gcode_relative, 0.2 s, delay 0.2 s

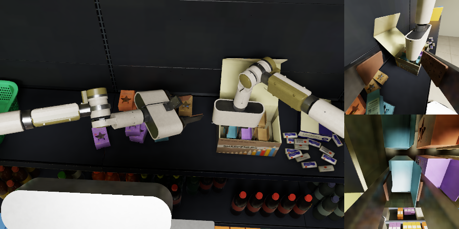R 554 -256 74, 3 0 -100, -4 -100 0, 29. L 540 -113 240, 48 -79 -38, -87 -48 -10, 70. Camera -61 -82 1083, 56 3 -83, 5 -100 0

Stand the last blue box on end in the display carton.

T1 G91 G1 X0.7 Y0.1 Z-0.3 A-0.5 B0.2 C-0.3 S44.1
T2 G91 G1 X0.0 Y0.0 Z0.0 A0.0 B0.0 C0.0 S69.8
